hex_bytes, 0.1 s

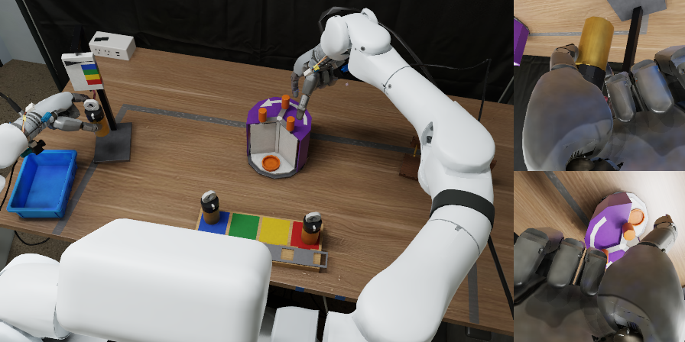R 115 856 811, -6 95 -31, 0 -31 -95, 94, tips -35 -103 244, -33 -217 244, -3 -139 141, 17 -141 135, 35 -148 125. L -411 927 826, 56 81 18, -29 -1 96, 38, tips -62 142 224, -62 192 226, -30 149 127, -9 151 124, 10 157 116. Camera 1093, 0 81 58, 100 0 0

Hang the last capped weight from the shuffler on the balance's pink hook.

80080080080080080000880080080080080080080080080080080080080080080080184A81A800800800FFF800800800800800800800800800800800800800800800
